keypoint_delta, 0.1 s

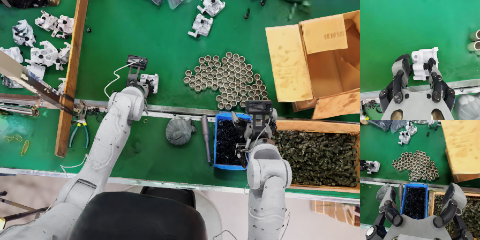R 229 950 205, -1 58 82, 100 0 1, 120. L -139 1134 365, 12 79 60, 98 0 -20, 43. Camera 1173, 0 98 18, 100 0 0

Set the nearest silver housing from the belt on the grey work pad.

L499490498459501507543500490
